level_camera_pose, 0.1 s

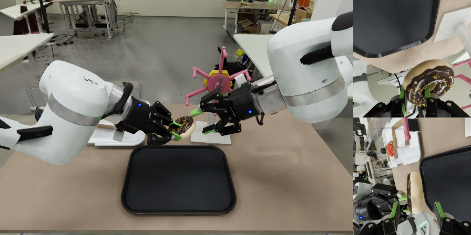R 72 374 456, -79 58 17, 56 81 -15, 63. L 10 401 440, 80 58 13, 3 -26 97, 32. Camera 581, 1 62 79, 100 -2 0
R518593364421558517556581485063 L502600360580558513503474597032

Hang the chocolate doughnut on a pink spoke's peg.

R516595364421559518557581485064 L502600360580558513503474597000
